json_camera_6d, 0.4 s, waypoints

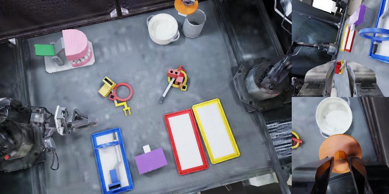R 138 -326 784, -1 24 97, 15 -96 24, 22. L -172 84 773, 99 13 11, -16 50 85, 13. Camera 887, -1 -24 -97
{"right": {"position": [0.138, -0.326, 0.784], "rotation": [-0.988, -0.150, 0.032, 0.153, -0.958, 0.242], "gripper": 0.022}, "left": {"position": [-0.172, 0.084, 0.773], "rotation": [-0.052, 0.858, -0.512, -0.162, 0.498, 0.852], "gripper": 0.013}}

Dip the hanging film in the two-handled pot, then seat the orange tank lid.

{"right": {"position": [0.175, -0.332, 0.780], "rotation": [-0.988, -0.151, 0.021, 0.151, -0.956, 0.251], "gripper": 0.000}, "left": {"position": [-0.172, 0.084, 0.773], "rotation": [-0.053, 0.857, -0.513, -0.160, 0.500, 0.851], "gripper": 0.014}}
